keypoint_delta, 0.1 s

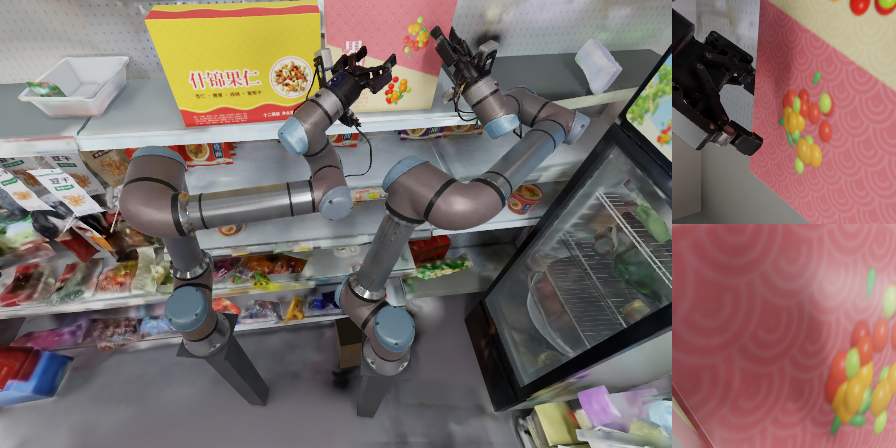R 274 317 926, -53 -55 65, -62 -27 -74, 87. L 106 329 807, 66 -34 66, -68 8 73, 87. Camera 851, 0 77 64, 100 0 0

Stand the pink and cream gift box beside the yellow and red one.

R522499478498498497504501504 L499500499501499500500498500
